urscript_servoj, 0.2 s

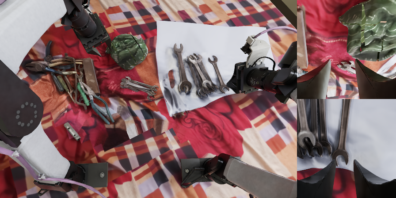R joints -29 85 48 -26 -25 -37, 298 -338 82, 56 16 -81, 25 -97 -2, 29. L joints -9 121 104 -59 1 -36, 430 137 116, 24 -6 -97, 43 -89 16, 40. Camera 104 -8 584, 27 -3 -96, -4 -100 2
servoj([-0.5070, 1.4921, 0.8405, -0.4462, -0.4336, -0.6506]) # right
rq_move(170) # right
servoj([-0.1579, 2.1069, 1.8114, -1.0226, 0.0246, -0.6304]) # left
rq_move(137) # left

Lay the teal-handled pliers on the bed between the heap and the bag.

servoj([-0.5314, 1.4066, 0.9292, -0.5202, -0.4987, -0.6761]) # right
rq_move(168) # right
servoj([-0.2074, 1.9288, 1.5816, -0.9907, -0.1042, -0.7566]) # left
rq_move(166) # left
